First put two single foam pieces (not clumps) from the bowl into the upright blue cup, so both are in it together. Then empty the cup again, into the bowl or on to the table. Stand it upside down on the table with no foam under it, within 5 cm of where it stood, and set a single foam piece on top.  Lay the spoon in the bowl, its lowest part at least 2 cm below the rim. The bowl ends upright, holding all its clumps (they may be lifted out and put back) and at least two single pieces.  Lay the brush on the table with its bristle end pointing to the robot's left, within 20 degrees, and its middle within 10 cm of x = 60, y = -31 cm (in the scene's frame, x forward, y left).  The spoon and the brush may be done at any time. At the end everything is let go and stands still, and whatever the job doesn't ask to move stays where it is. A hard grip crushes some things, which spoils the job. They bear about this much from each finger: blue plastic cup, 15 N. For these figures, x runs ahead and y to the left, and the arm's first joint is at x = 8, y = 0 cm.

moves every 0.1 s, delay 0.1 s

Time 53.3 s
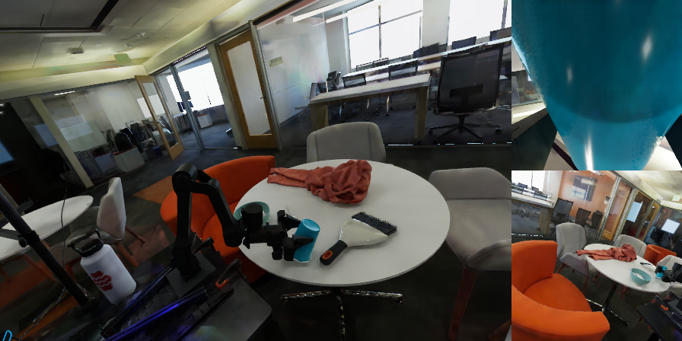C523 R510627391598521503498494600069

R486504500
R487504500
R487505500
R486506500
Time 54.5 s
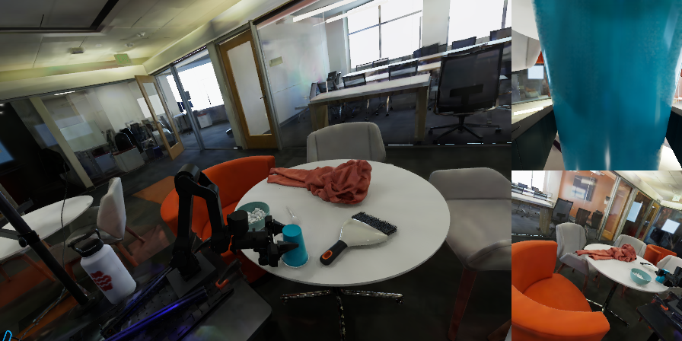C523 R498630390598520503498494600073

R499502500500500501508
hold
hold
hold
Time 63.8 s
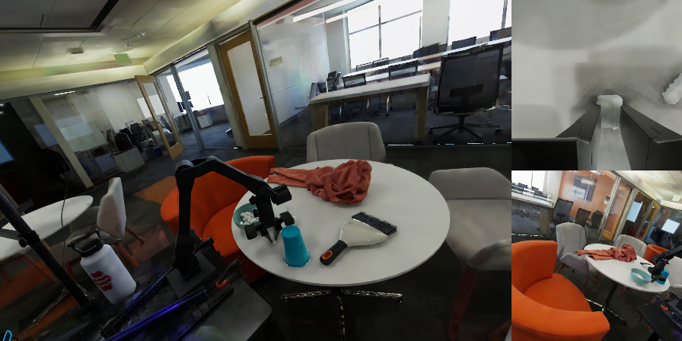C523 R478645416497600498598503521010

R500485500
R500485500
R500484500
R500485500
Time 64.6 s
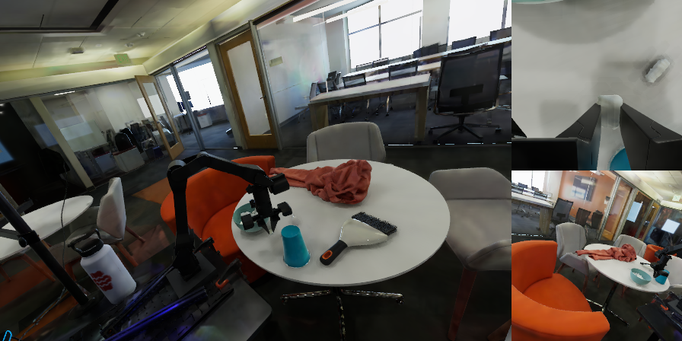C523 R478634416497600498598504521010

R501484500
R500484500
R500485500
R501485500
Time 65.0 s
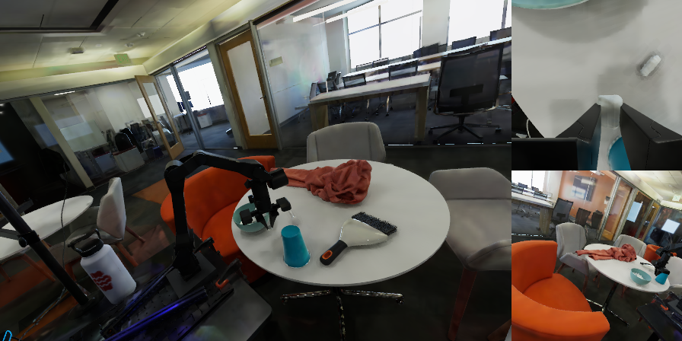C523 R478629416496600498598504521010

R500491500
R500491500
R500488500
R500484500
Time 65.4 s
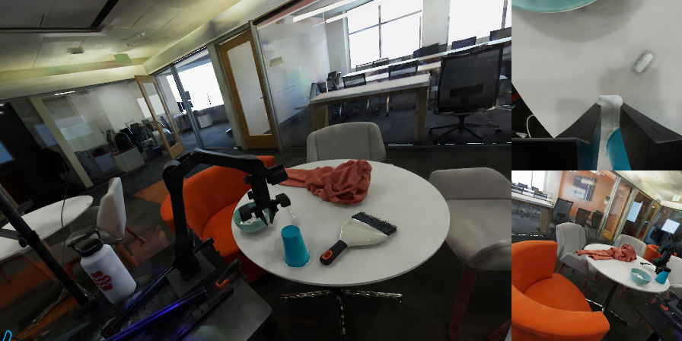C523 R479624417497600498598503521010

R500485500
R500485500
R500484500
R500490500
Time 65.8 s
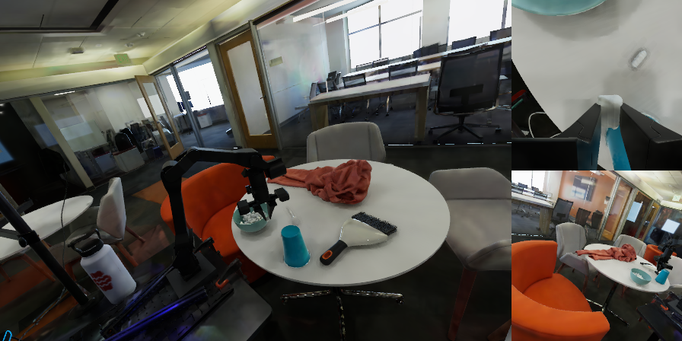C523 R479618417497600498598504521010

R500497500
hold
hold
hold
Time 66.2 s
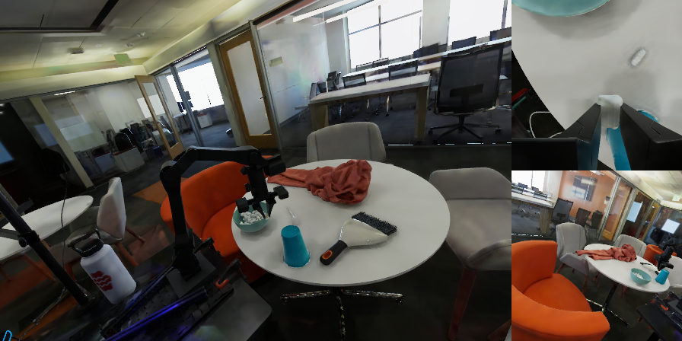C523 R479617417496600498598504521010

hold
R502499499500502500500
R508495495500509500500
R515490489500518500500
R520487482500527500500
R522485477500533500500
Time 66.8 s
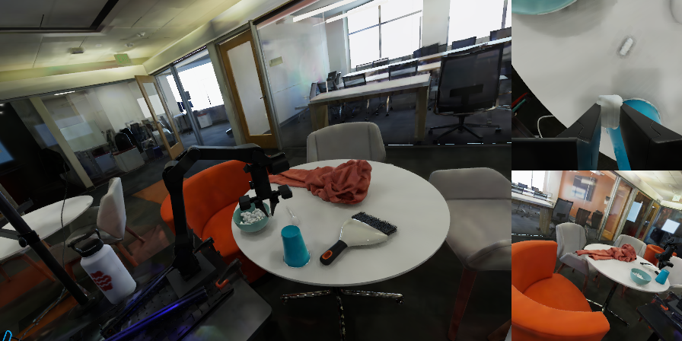C523 R484614414497600498600503504010

R524483473500536500500
R523483470500538500500
R521484469500537500500
R518486470500535500500
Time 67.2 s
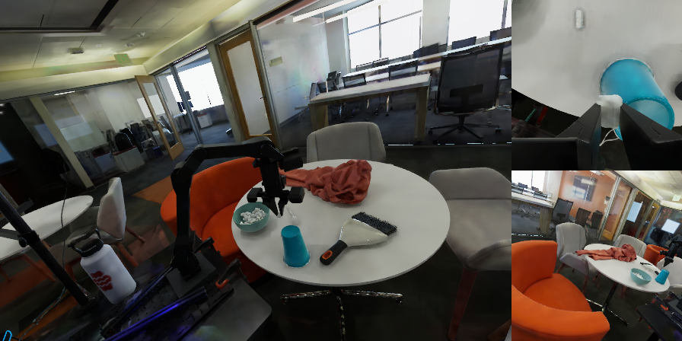C523 R494608403496600499589504455010

R513488473500530500500
R509491479500523500500
R505495487500514500500
R503498495500505500500
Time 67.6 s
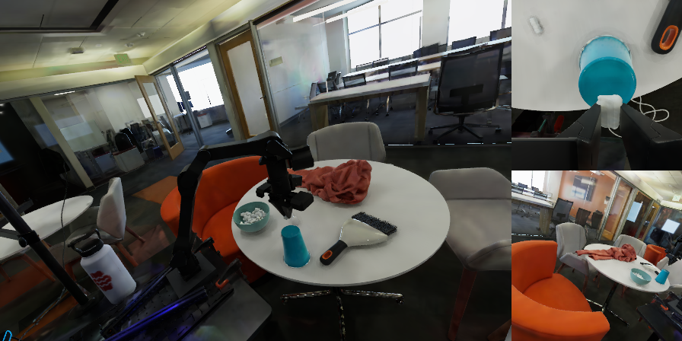C523 R501603393496600501566503425010

hold
hold
hold
hold
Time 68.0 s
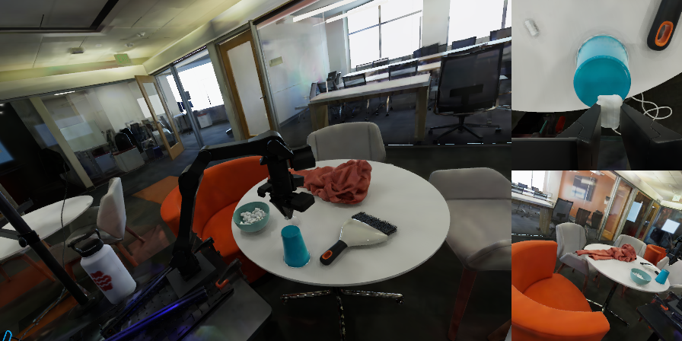C523 R501603392496600501564503423010

R500506500
R499512500
R499515500
R499514500
R499514500
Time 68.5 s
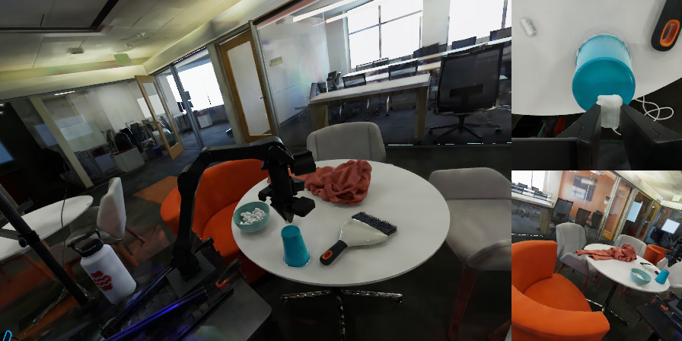C523 R501608392495600501564504423011

R500515500
R500515500
R499514500
R499511500
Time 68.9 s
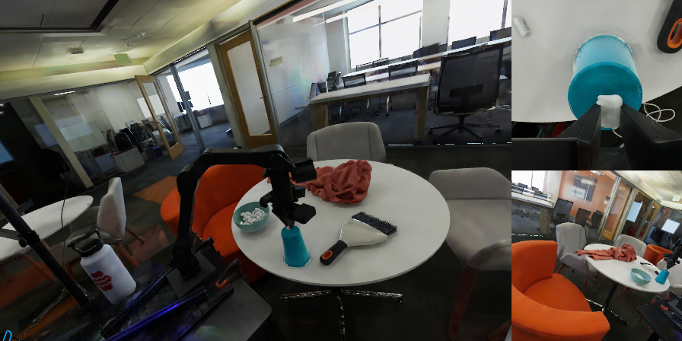C523 R501614392495600501564504423011

R499507500
R500503500
hold
R500500500500500500515
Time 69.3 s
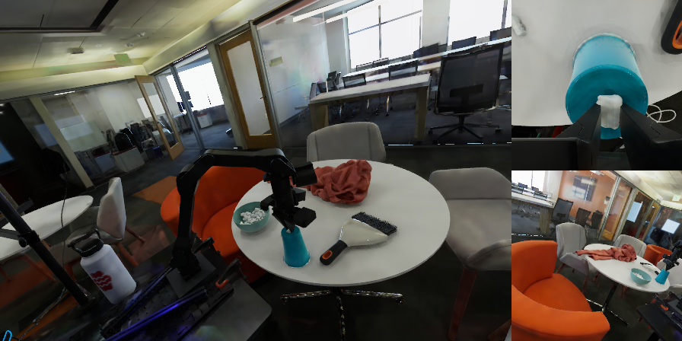C523 R500616392495600501564504423011

R500500500500500500515
R500500500500500500509
hold
hold
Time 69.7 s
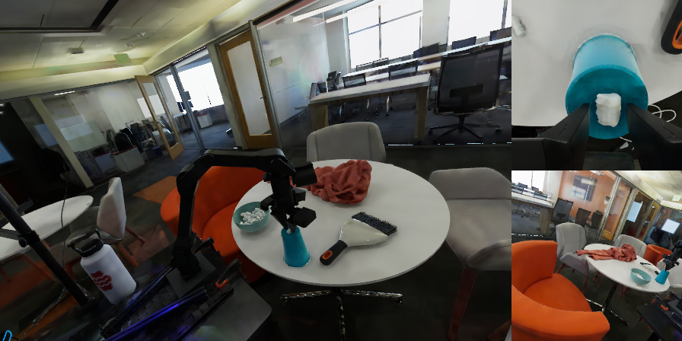C523 R500616392495600501564504423026

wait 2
R500494500
R500488500
R500484500
R500485500
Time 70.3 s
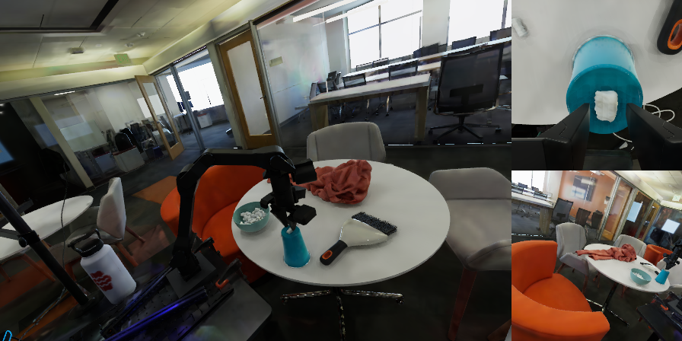C523 R501614392495600501564503423026

R500490500
R500490500
R499488500
R500485500
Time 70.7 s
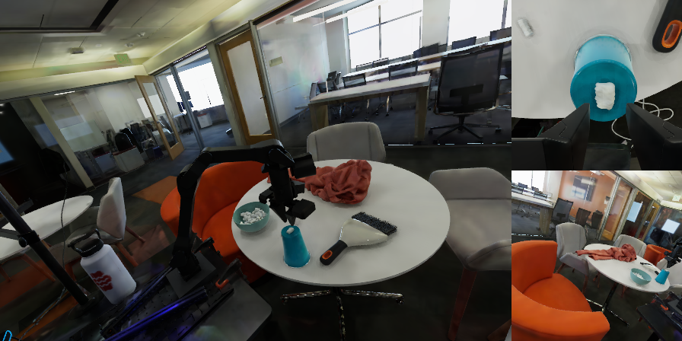C523 R501609392496600501564503423026

R500486500
R499491500
R500496500
hold
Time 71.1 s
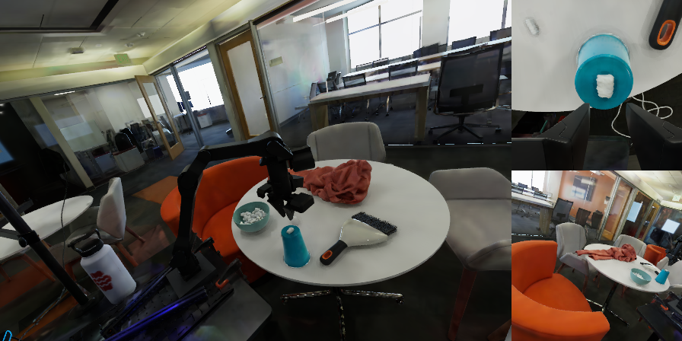C523 R501604392495600501564503423026

hold
hold
hold
R504504507501496500500
R513513527503486501500
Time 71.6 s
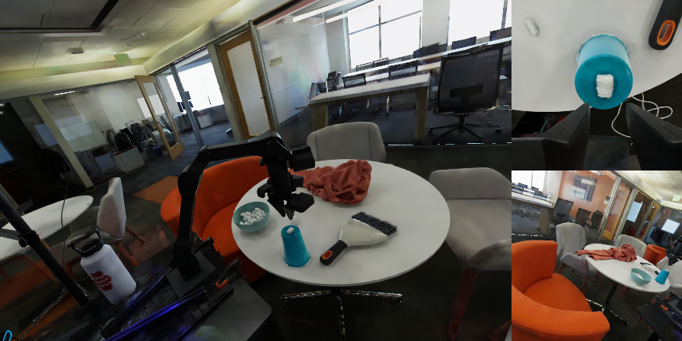C523 R501604392495600501565504424026

R523526554506472502500
R526538579510461502500
R521546593512455502500
R511550598512455502500
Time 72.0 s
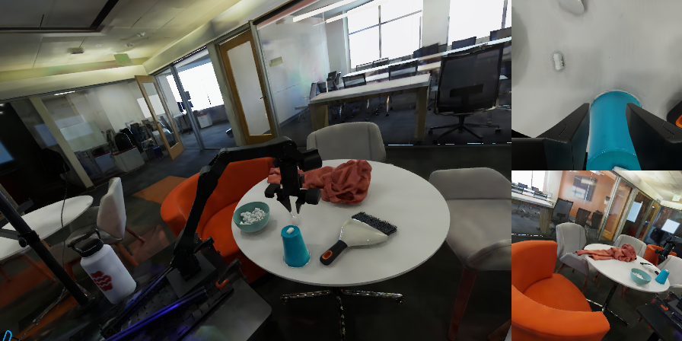C523 R507616416490599508589512457026

R500548592511458502500
R492541575509466501500
R492526546506479501500
R497510518503492500500
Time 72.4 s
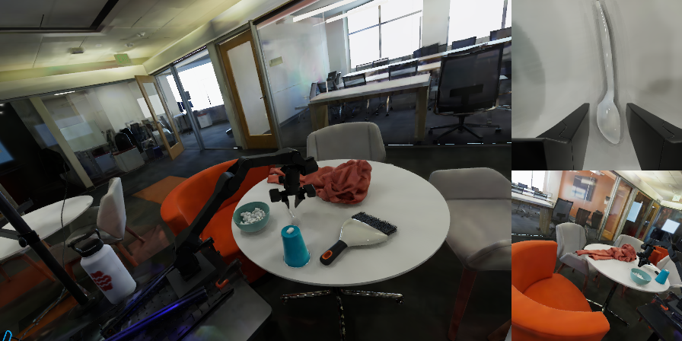C523 R504634449481597515598518510026

R501501503
hold
hold
hold
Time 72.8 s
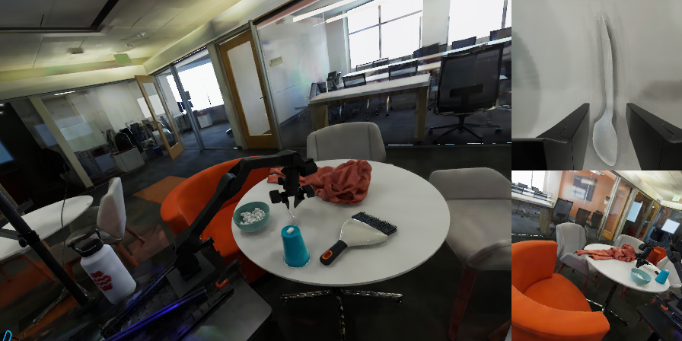C523 R504635451480597515597518514026

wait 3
R500506500
R500511500
R499515500
R499515500500499501500
R499515500
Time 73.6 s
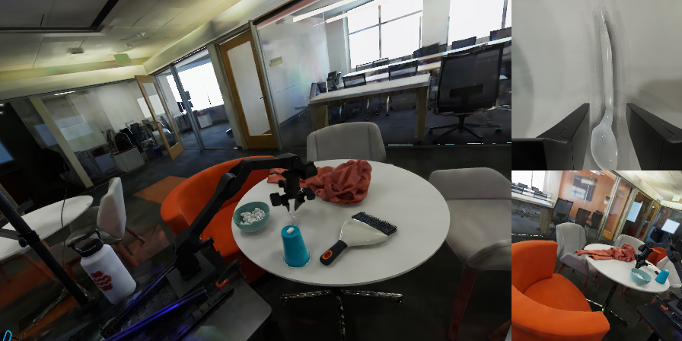C523 R504640451480597516597518514026

R499513500
R498511499
R499508500
R499507501
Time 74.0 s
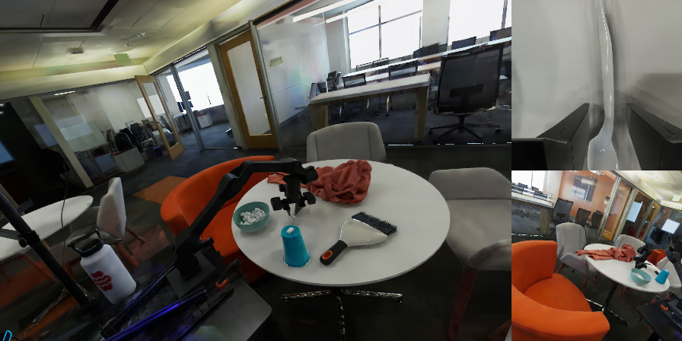C523 R503644451480597515597518514026

R499505501
hold
R499502500499500501495
R499501501499500501495
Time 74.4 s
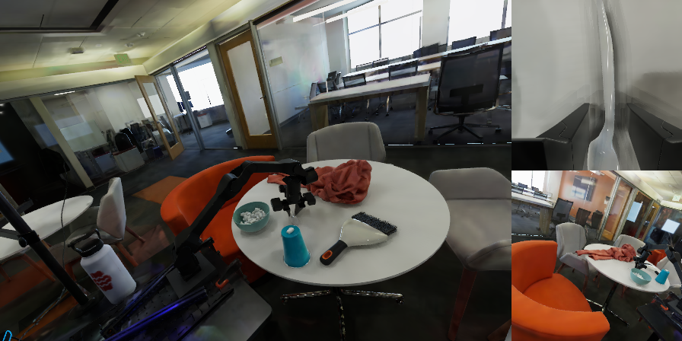C523 R503645451480597515597518514024

R499501501500500501492
R499501500500500501492
R499501500500500500492
R500500500500500500495
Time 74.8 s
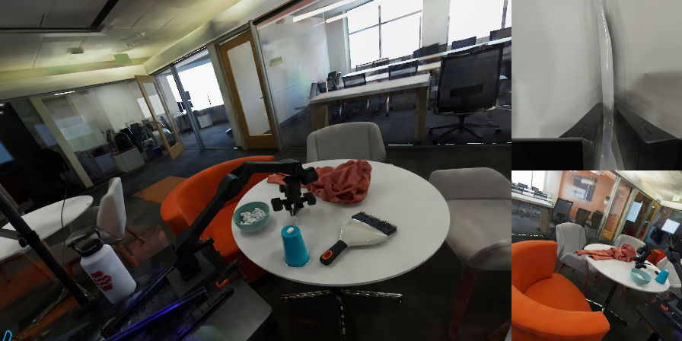C523 R503645452480597515597518514009

R500501500500500500495
R501500500500500500495
hold
hold
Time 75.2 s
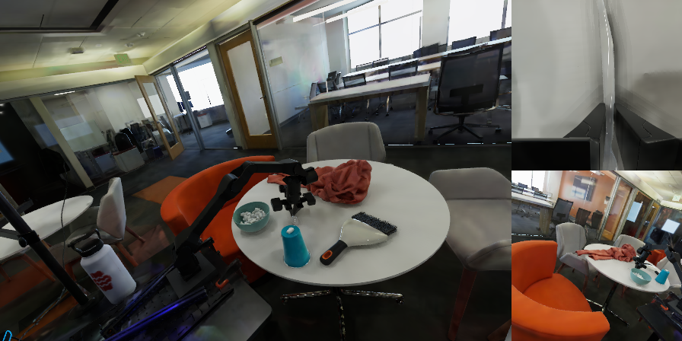C523 R503645452479597515597519514004

R500495500500500500506
R500490500
R500486500
R500484500
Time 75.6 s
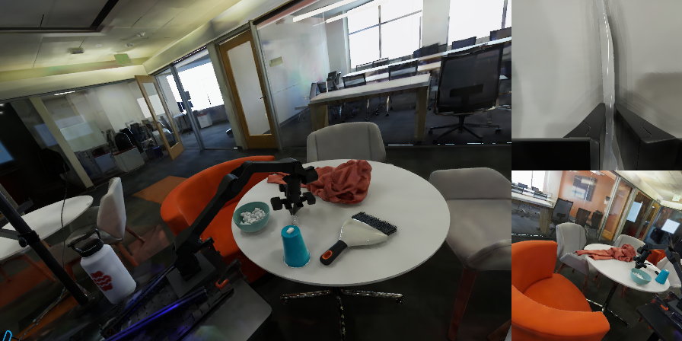C523 R503644452479597515597519514004

R501483500
R501483500
R501483500
R501489500
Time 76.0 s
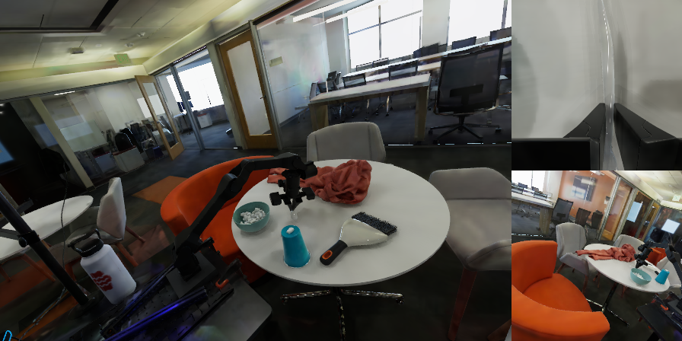C523 R503638452479597515597519514004

R501495500
hold
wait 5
R499499501500501499500
R499497501499503498500
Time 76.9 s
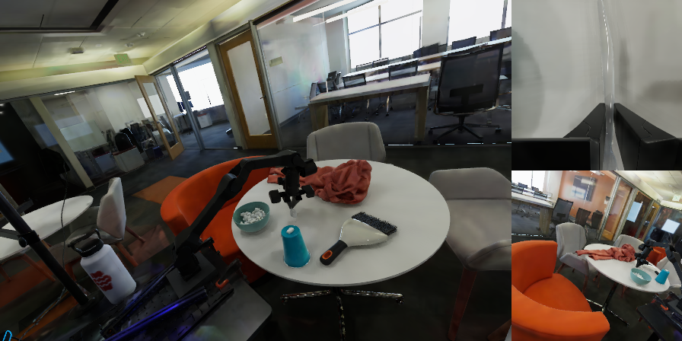C523 R503636452479597515597519514004

R498496502499506498500
R497493504499509497500
R495490505499511496500
R494489505499514495500
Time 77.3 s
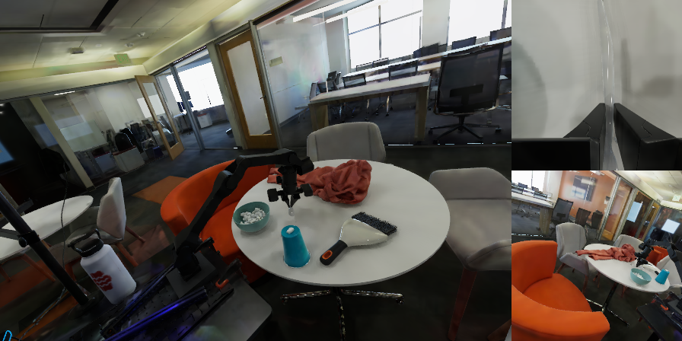C523 R502634453484597515599516505004

R492488505499516494500
R490487504500518493500
R487487503501520493500
R485487502503521493500
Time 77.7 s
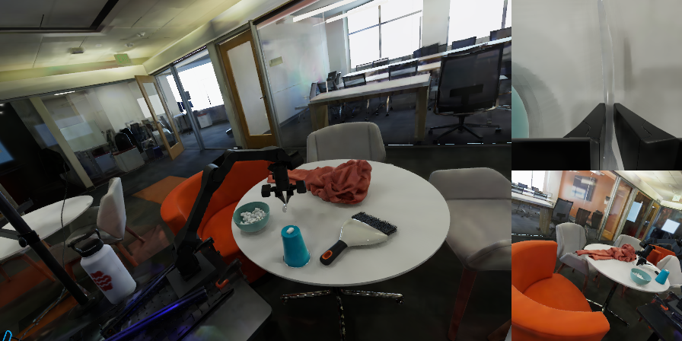C523 R499629455496599517598507483004

R482487501504522493500
R480488500505523492500
R478489499507524492500
R477491496508524493500
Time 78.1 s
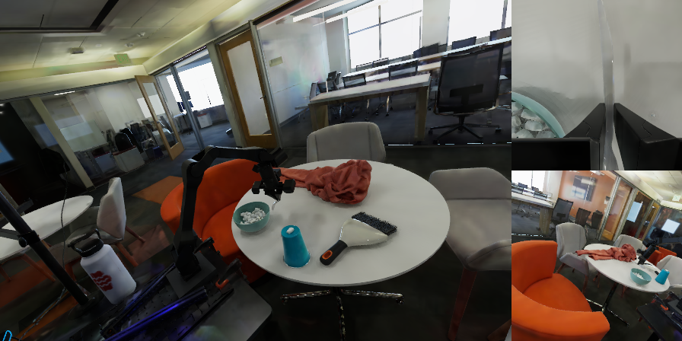C523 R491623454514597521587498450004

R476493494510523494500
R476495492511522494500
R476497492512521494500
R477498491512520495500
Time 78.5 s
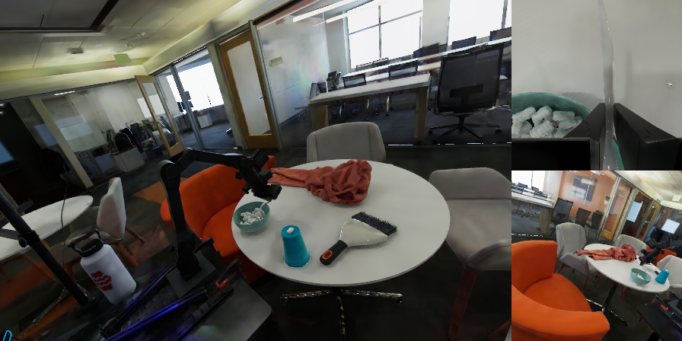C523 R482620451528592527570500428004

R478499491512519496500
R480501490512517497500
R481502491511515498500
R484503492510512498500
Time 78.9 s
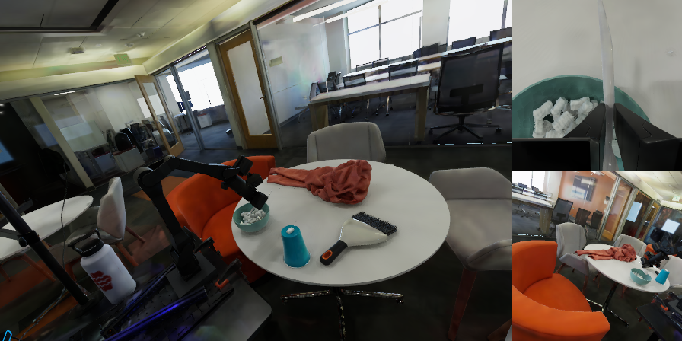C523 R474620447540586533550510414004

R488502493509510498500
R491502495507507499500
R494501497504504499500
R497501498
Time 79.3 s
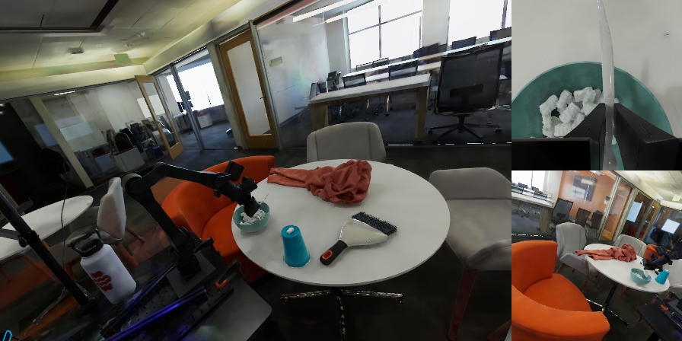C523 R470621444545581536539518410004

R499500499
hold
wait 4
R500506499
R500512499
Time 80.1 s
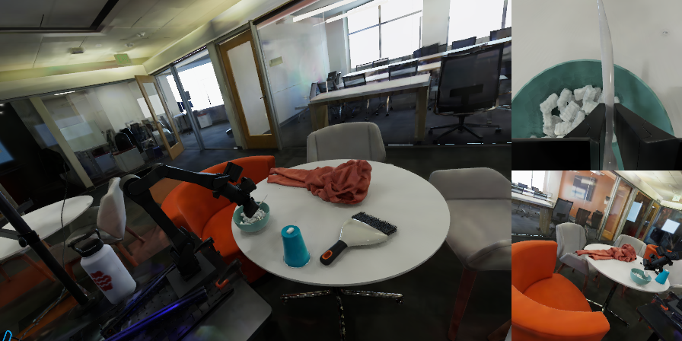C523 R469621443546581537538519410004

R499516499
R499515500
R500515500
R500515499
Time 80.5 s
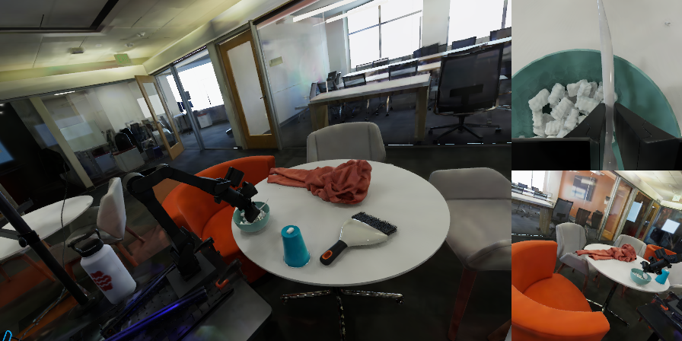C523 R469626443546581536538519410004

R500515499
R499513499
R500509499
R500507500
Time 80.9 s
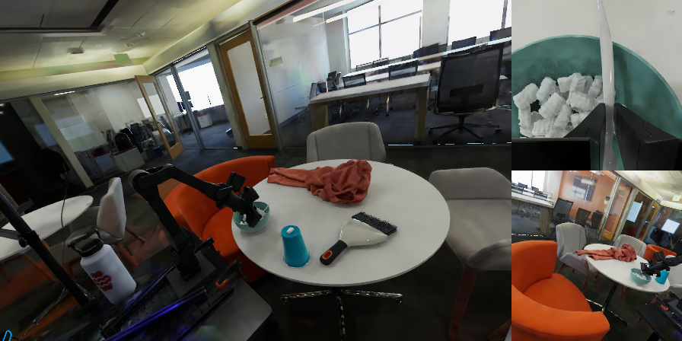C523 R469632442547581536538519409004

R500505500
R499502500
R500500500500500500518
R500500500500500500518
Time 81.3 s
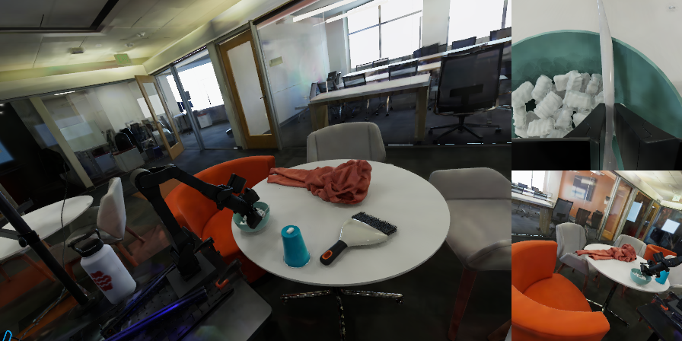C523 R469633442547581536538519409008

R500500500500500500510
hold
hold
hold
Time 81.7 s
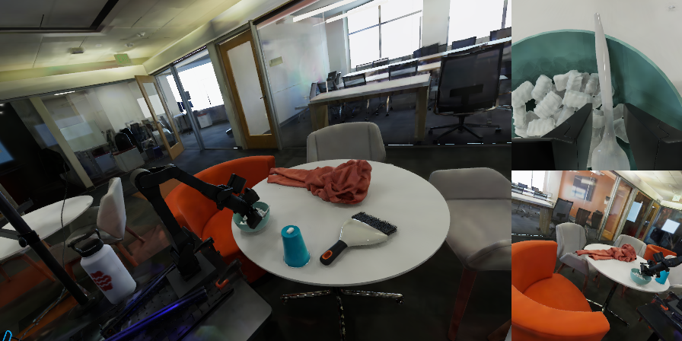C523 R469633442547581536538519409022

hold
R500494500
R500488501
R500487501
R500488500500500500534
R500486500500500500534
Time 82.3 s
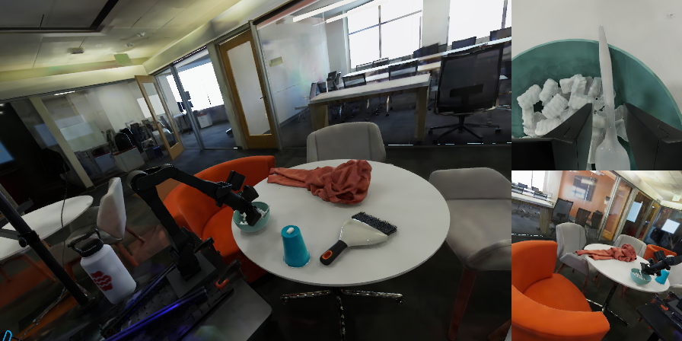C523 R469629442546581536538519409029

R500485500500500500520
R500485500
R500490500
R500496500
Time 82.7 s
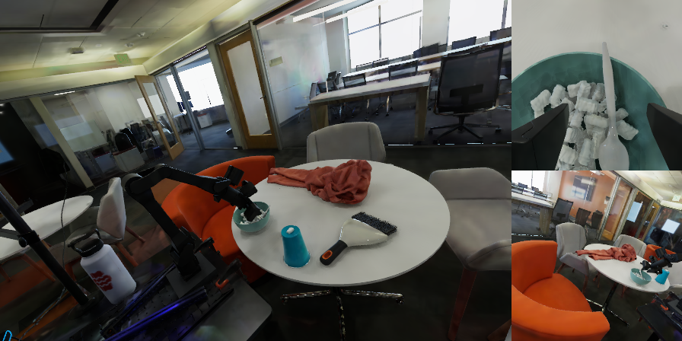C523 R469624442546581536538519410056

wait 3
R501500500
R506498500499500501500
R513497499497500501500
R520495498496500501500
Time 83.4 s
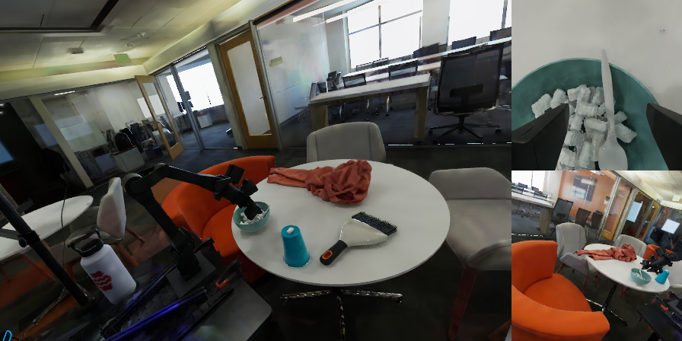C523 R471622442546581535538518409056

R526496496494500502500
R531495495493499502500
R535496492492499503500
R540497488492499504500
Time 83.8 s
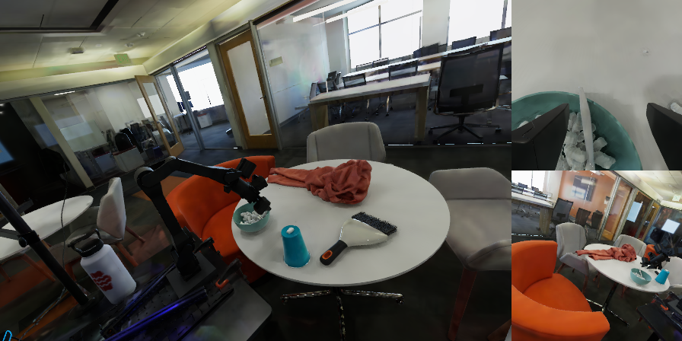C523 R482621441544585529538511408056

R543498484492499504500
R545499480492498505500
R546501476492498506500
R546503472493498506500
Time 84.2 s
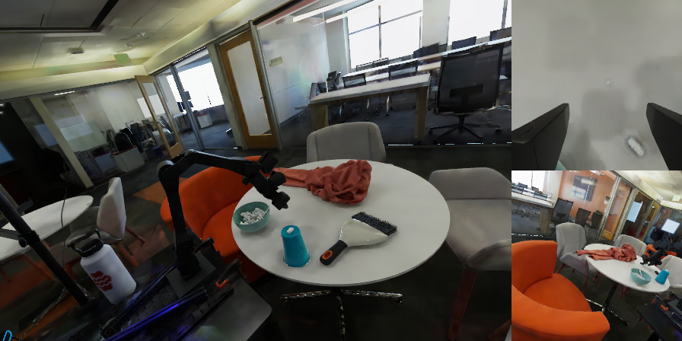C523 R500620436538590520540503408056

R544506468493498506500
R542509464494498507500
R539510460495498507500
R534511458496498507500
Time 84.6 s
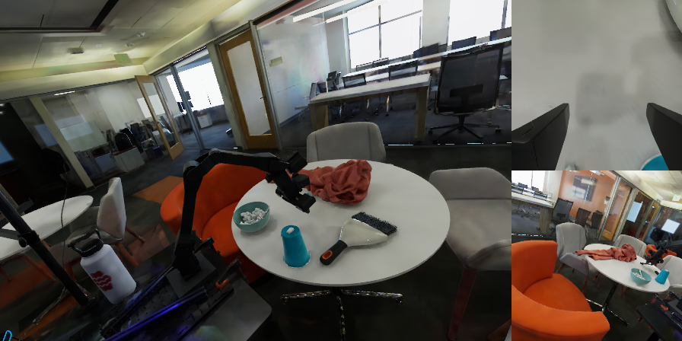C523 R518623423529595512542499409056

R529514456496498507500
R525514457497498507500
R520515458498498507500
R515514461499498506500
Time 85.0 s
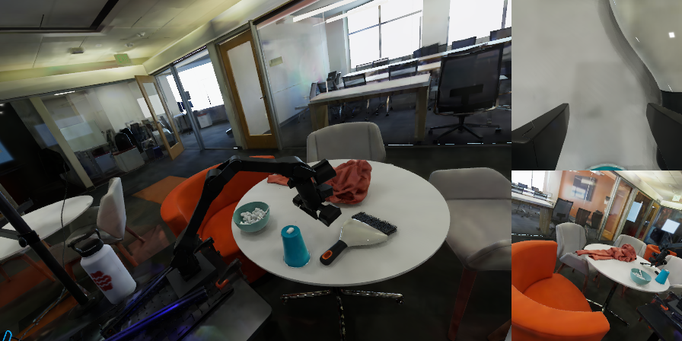C523 R531629407520598508544498410056

R511514465499498505500
R508512470499499504500
R506509476500499504500
R503508482500499503500
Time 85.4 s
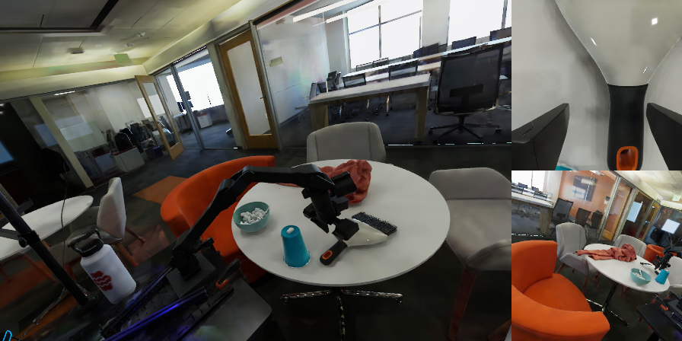C523 R536634393513599507546500411056

R501505489
R501502496
hold
hold
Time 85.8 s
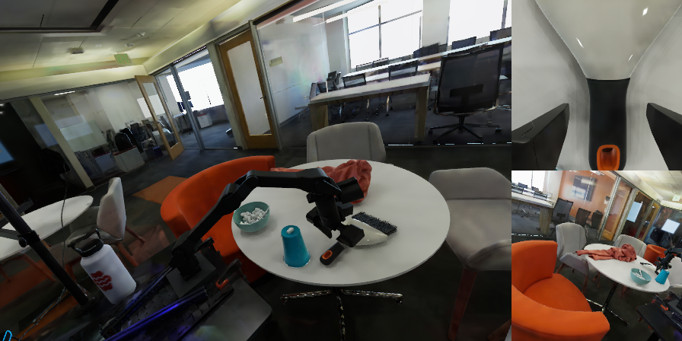C523 R536636390512599508547501412056

hold
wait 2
R499505500
R499509499
R500511499
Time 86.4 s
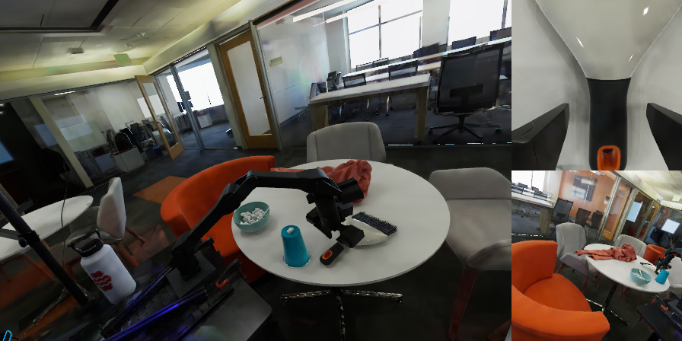C523 R536637390511599508547501412056

R500509499
R499509499
R500508499
R500508499
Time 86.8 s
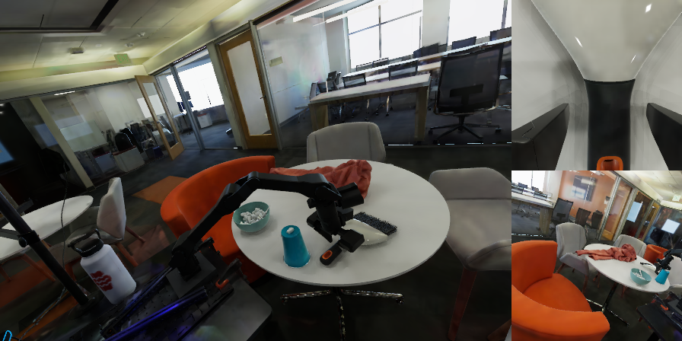C523 R536641389511599508547501412056

R500507499
R499506500
R500506499
R500505499
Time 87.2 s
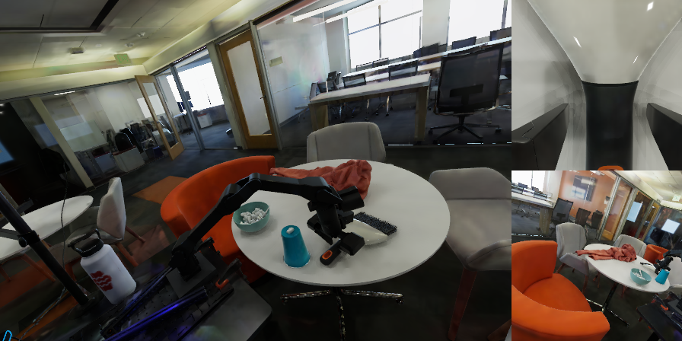C523 R536643389511599508547501412056

R500504500
R500504500
R500505500
R501505500
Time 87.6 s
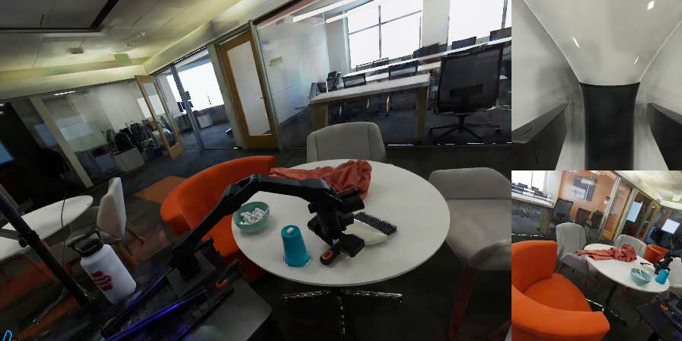C523 R536645389511599508547501412056

R500504500
hold
hold
R501500500500500500460
